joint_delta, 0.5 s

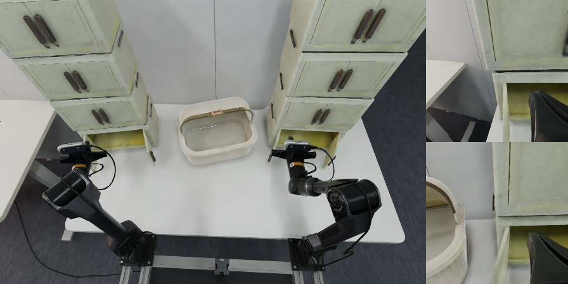R joints 16 91 -21 23 -57 -11, 384 -276 209, 98 -5 -21, -5 -100 -2, 0. L joints 51 100 -35 45 -54 -16, 356 548 211, 93 27 -25, 25 -96 -9, 0. Camera -149 7 1024, 54 3 -84, 2 -100 -2

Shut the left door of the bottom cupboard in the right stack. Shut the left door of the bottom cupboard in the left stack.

R715594380821507355500 L610597393651512425500
